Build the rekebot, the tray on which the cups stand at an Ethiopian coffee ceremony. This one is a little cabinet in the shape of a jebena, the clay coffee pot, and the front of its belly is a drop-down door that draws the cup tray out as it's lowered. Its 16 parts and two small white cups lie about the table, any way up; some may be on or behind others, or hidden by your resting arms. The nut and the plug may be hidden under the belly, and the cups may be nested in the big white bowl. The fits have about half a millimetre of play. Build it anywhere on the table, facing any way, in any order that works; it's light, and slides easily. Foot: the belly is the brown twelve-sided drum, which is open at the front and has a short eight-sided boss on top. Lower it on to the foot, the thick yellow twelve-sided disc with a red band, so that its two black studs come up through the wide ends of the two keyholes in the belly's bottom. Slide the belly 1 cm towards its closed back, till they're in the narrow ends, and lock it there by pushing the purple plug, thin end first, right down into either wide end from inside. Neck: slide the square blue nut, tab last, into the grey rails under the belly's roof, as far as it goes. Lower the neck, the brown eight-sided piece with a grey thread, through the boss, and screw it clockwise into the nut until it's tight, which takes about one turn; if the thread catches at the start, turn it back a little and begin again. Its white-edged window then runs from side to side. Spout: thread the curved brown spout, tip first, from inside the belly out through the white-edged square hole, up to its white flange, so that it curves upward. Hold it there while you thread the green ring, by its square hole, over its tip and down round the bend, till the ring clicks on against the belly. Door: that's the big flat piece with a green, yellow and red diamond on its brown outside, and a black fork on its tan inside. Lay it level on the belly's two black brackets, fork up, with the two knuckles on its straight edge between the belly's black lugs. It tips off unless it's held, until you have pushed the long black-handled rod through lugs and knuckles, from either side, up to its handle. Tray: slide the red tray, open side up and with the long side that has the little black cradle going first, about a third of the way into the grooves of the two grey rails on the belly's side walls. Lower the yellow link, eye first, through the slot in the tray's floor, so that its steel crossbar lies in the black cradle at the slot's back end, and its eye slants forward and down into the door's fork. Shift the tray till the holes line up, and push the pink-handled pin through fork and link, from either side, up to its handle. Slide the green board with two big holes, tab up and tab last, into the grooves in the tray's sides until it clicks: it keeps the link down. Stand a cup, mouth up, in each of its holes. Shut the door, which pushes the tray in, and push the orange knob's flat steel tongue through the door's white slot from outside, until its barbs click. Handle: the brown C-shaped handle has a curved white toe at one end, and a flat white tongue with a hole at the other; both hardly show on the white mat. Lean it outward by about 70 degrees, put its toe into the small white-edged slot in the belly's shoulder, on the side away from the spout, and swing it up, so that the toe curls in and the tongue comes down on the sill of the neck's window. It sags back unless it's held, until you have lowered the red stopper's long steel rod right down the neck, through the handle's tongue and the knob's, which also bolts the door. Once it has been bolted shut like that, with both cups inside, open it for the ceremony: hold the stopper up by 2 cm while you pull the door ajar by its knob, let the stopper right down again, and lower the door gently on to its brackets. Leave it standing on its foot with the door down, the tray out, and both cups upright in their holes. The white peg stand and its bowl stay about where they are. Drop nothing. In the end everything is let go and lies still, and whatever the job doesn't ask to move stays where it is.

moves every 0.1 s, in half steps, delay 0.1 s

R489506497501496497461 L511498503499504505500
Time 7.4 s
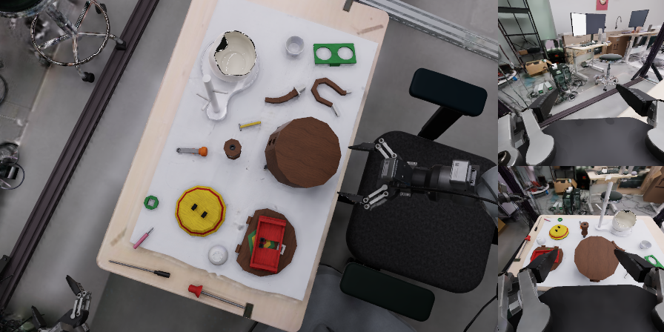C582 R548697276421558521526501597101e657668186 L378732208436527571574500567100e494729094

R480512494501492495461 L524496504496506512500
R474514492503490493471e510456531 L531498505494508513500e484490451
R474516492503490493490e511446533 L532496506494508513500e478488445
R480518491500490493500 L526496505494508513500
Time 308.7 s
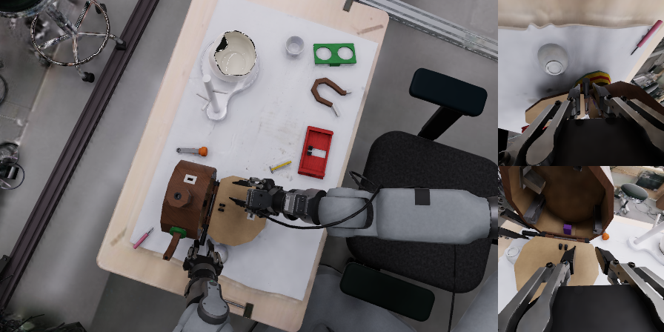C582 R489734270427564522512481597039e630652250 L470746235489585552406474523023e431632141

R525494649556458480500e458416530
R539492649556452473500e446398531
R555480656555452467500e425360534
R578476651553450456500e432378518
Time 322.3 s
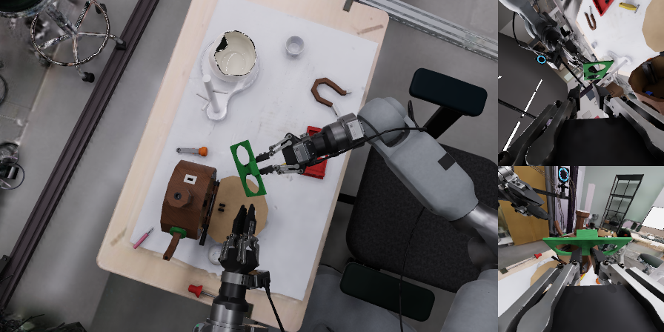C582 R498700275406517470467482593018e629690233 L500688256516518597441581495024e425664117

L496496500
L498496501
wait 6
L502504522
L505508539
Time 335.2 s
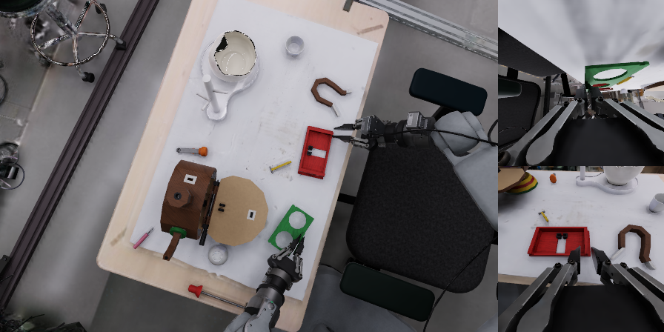C582 R560752308426566516521500598023e648674217 L536749237548555568418501557005e433671137

R503504501 L500512500499502503496
L502514499
R501502502 L502516496498502501496e504522488
R504504502 L502516496497504502496e503526486
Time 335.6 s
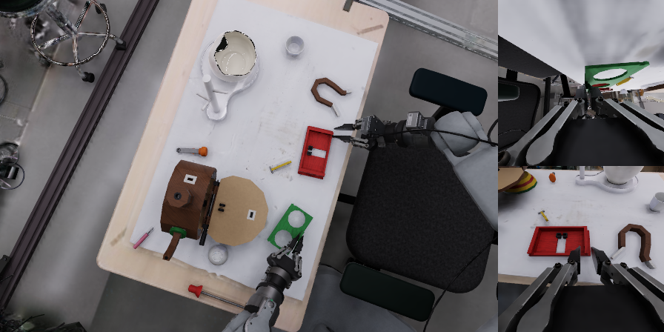C582 R560752308427566516522500598023e648674217 L536751238548556568418500558005e434673137

R504504502 L499512498
L498508501
R500502500 L502512499499502503496
L502510499
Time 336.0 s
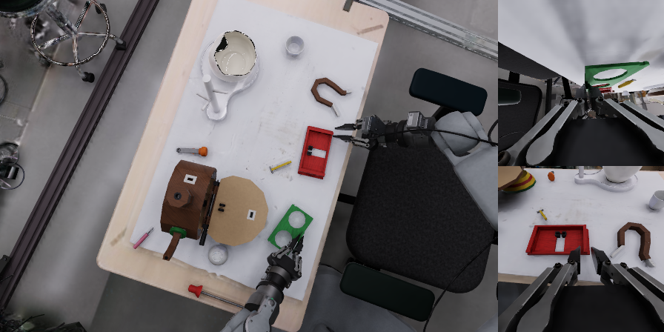C582 R561752309427566517522500597023e648674217 L536752238548557567419500559005e434676135

L501508497e502514492
L500508496e503514489
L501504497
hold
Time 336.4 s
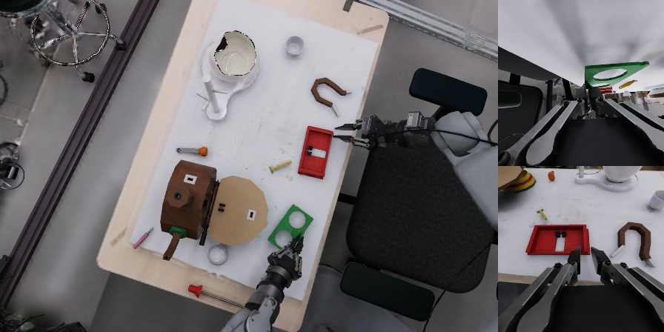C582 R561753309427566517522500598023e648675217 L537753238548557566420499559005e435677135

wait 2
R497504502
R490508503
R489510505501502497500
R489510502 Le503516489
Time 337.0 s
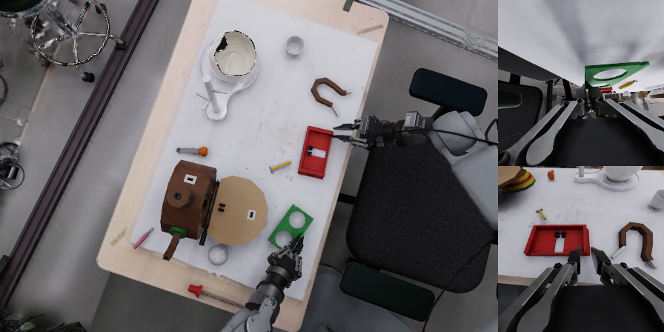C582 R560754309427567517522500597023e647675218 L537753237548557566420499559005e435678135

R490506499 Le503518486
R491506501 L501504502
R492506502 L499506503
R494506501 L498508501
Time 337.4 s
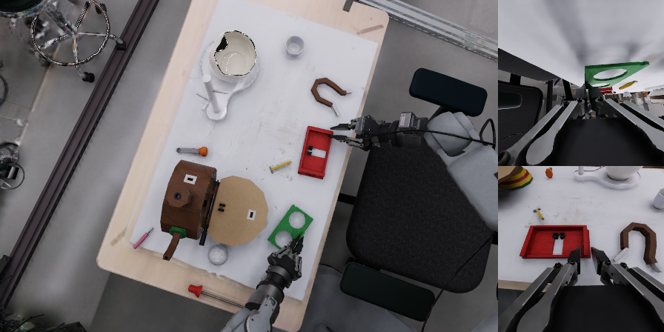C582 R558755309428567517523499597023e647675219 L536754237548558566420499559005e435680133

R494506501 L502508499
R492506502 L503510498e505518490
R495506503 L503510498e507522489
R495506503 L500508500
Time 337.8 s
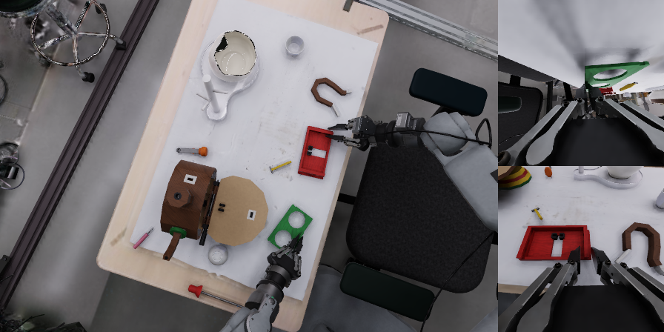C582 R556756310428567517523499597023e646676220 L536756237548558566420499560005e436682132

R494506501 L499508503
R492506502 L501510502
R492506502 L502510499
R492506502 L503508498
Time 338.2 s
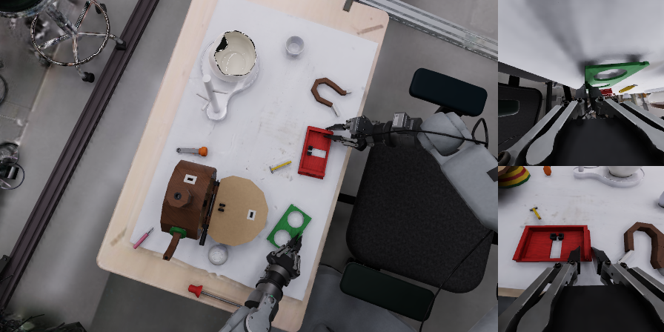C582 R555758310428567517523499597023e646676221 L536757238548558566419499559005e437684131

R494504501 L503510498e505516490
R497502502499500503477 L502506499e505516490
R499500503501500502477
R500502500500500500487
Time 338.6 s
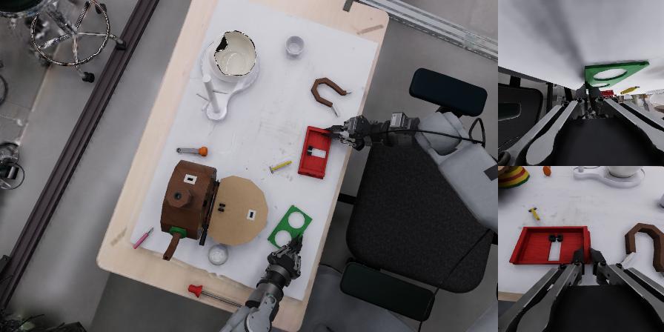C582 R554758310427567517523499597010e645677221 L537759237548558566420499560005e437686130

R500500500500500500493
R500500500500500500493
R500500500499500498493
hold
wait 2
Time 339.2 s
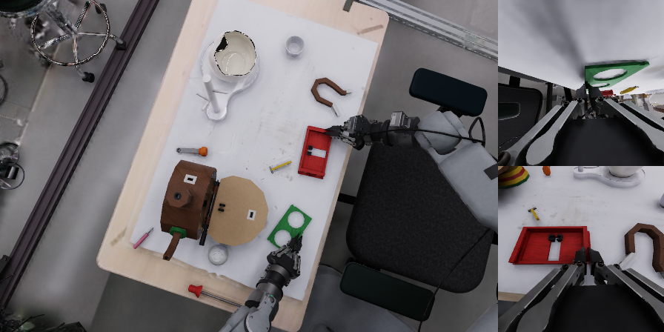C582 R554758311428567517522499597008e645677222 L536759237548557566420499559005e437686130

hold
L500500500500500500516
L502500499500500500516
L502500499500500500513
hold
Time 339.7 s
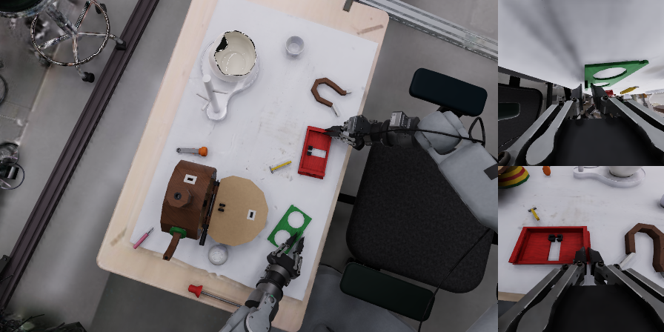C582 R554758310428567517522500597008e645677222 L536759237548557566420499559017e437686130

hold
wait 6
L485484483
L471470464
L452468464
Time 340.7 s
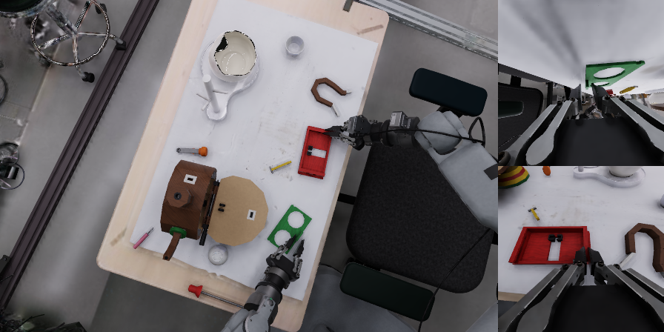C582 R554758310428567517522500597008e645677222 L535757235548558566420499559019e436684127

L446472469501502497500
L437476477
L434478480500502500500
L436480480
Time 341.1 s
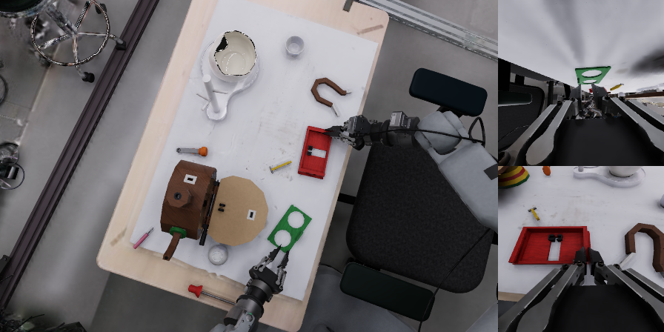C582 R554758310428567517522500597008e645677222 L524752229550557565420501560019e429677117

L435480481502502499500
L434482480
L432484481
L434484484500502500500
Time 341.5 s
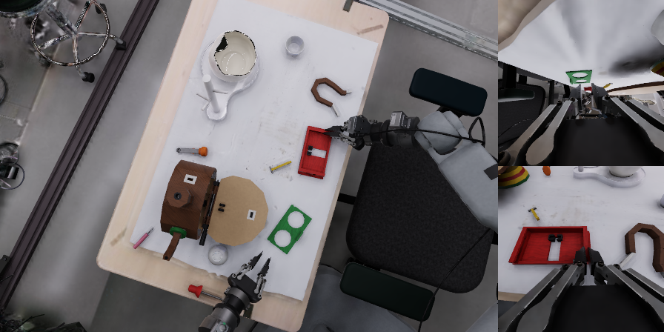C582 R554758310428567517522500597008e645677222 L511748224551556565421501561019e425669108

L432486485
L427488491
L427490491502500499500
L427490495
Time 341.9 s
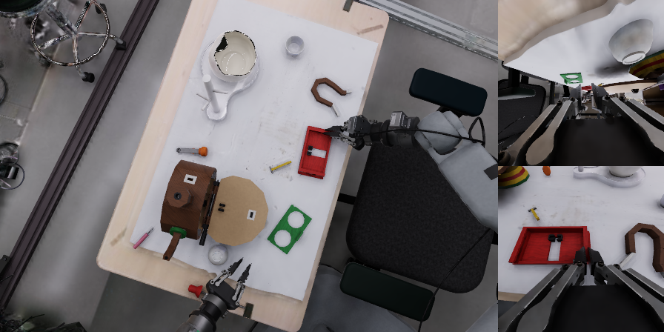C582 R554758310428567517522500597008e645677222 L498745221553556564422502563019e423663100

L422494496501500502500
L425494499503502501500
L424496502
L420502504
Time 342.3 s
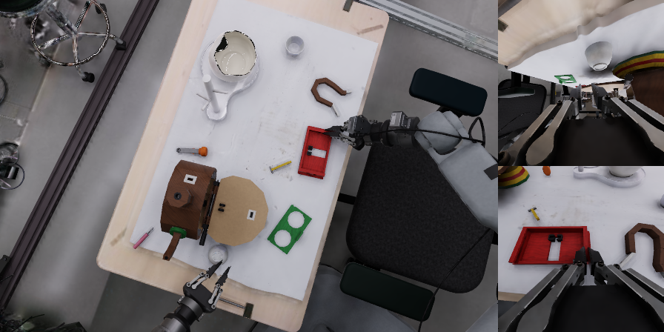C582 R554758310428567517522500597008e645677222 L484744220554555564423502564019e423660095

L421502506503500501500
L421504508
L419506509e496488509
L422504510503500501500e498490513
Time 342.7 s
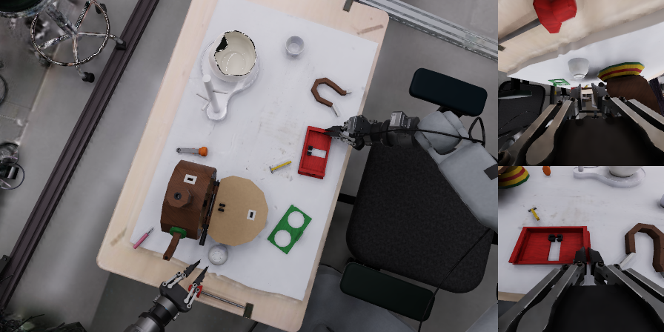C582 R554758310428567517522500597008e645677222 L470745221555554564423501564019e423658094

L425508508
L423512505503500501500
L424510506
L423510505502500499500
